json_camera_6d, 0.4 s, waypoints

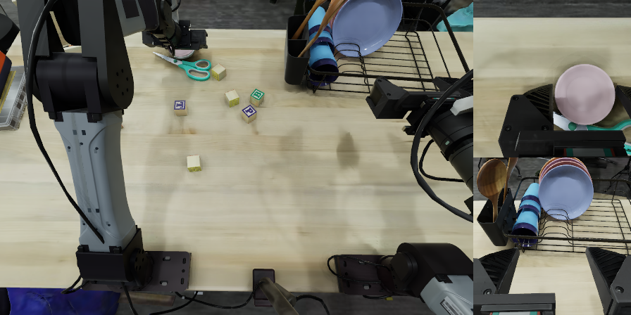R 304 -134 394, 0 -78 63, 100 1 0, 92. L -168 -345 701, 3 -23 97, 100 3 -2, 88. Camera 526, 0 -41 -91
{"right": {"position": [0.304, -0.134, 0.394], "rotation": [0.006, -0.626, -0.779, 1.000, 0.005, 0.003], "gripper": 0.092}, "left": {"position": [-0.168, -0.345, 0.701], "rotation": [0.025, -0.972, -0.235, 0.999, 0.031, -0.020], "gripper": 0.088}}

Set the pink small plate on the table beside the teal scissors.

{"right": {"position": [0.304, -0.134, 0.394], "rotation": [0.006, -0.626, -0.779, 1.000, 0.005, 0.003], "gripper": 0.092}, "left": {"position": [-0.169, -0.354, 0.707], "rotation": [0.028, -0.965, -0.261, 0.999, 0.036, -0.024], "gripper": 0.089}}
